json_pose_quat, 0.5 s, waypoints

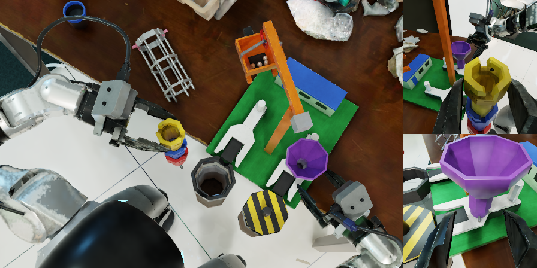R 316 -121 74, 21 93 -29, 97 -22 -2, 48. L 185 98 234, 41 -90 -18, -91 -42 3, 40. Camera 82 -61 987, 18 16 -97, 66 -75 0
{"right": {"position": [0.316, -0.121, 0.074], "rotation": [0.378, -0.632, -0.497, -0.460], "gripper": 0.048}, "left": {"position": [0.185, 0.098, 0.234], "rotation": [0.354, 0.651, -0.406, 0.534], "gripper": 0.040}}

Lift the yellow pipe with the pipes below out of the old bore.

{"right": {"position": [0.312, -0.118, 0.074], "rotation": [0.377, -0.633, -0.495, -0.460]}, "left": {"rotation": [0.355, 0.651, -0.406, 0.534], "gripper": 0.000}}
